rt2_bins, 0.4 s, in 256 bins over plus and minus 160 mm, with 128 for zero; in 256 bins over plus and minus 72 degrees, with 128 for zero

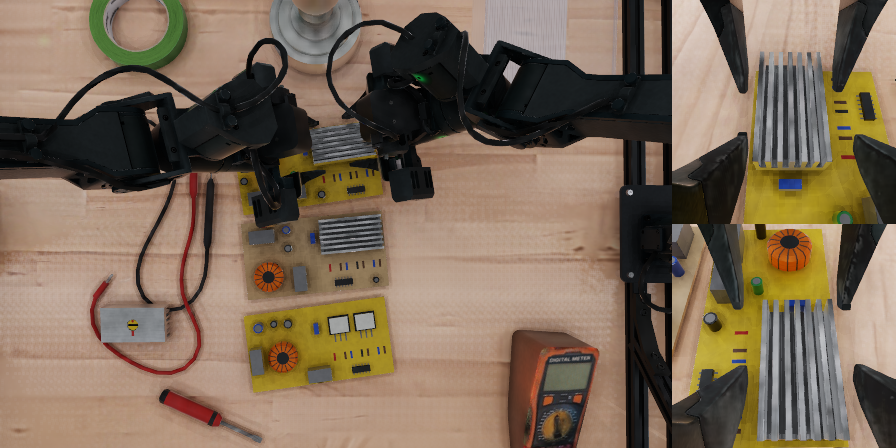R 123 -58 40, -12 69 -72, 99 15 -2, 57. L 110 -3 46, 11 -72 -68, -99 -16 1, 57. Camera -4 -11 704, 3 -4 -100, 1 -100 4

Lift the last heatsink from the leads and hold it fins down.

0 119 124 148 133 128 128 68 107 157 137 130 128 126 70
